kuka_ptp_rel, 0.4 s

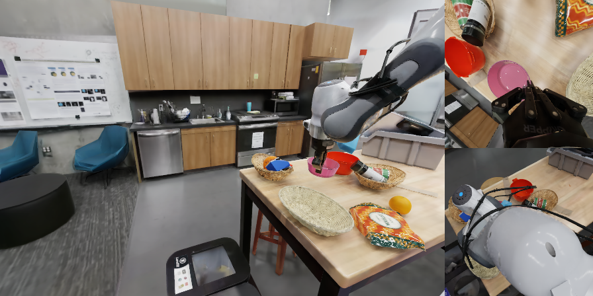R joints -6 -10 -6 -146 -25 144 -16, 465 -129 95, 11 -26 -96, -38 88 -28, 3. Camera 63 500 414, 85 -42 -33, -45 -89 -1

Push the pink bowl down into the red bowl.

PTP_REL {A1 -2.97, A2 10.09, A3 -6.25, A4 13.54, A5 4.28, A6 -3.27, A7 -4.33}
GRIP(0.2)
